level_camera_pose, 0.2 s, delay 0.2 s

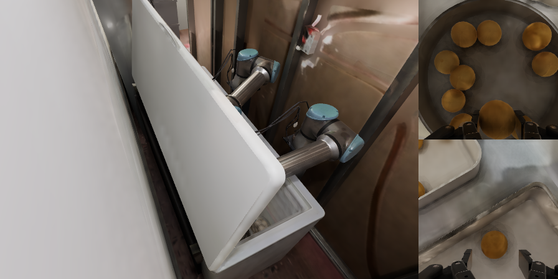R 14 1382 818, -7 98 16, 99 9 -10, 64. L 87 1381 405, 0 100 0, 62 0 -78, 47. Camera 1471, 0 75 66, 100 0 0
R503846454493598516599509490064 L522845351500600500562500422047

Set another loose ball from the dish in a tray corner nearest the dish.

R501845455492598516599509490063 L522845351500600500562500422007
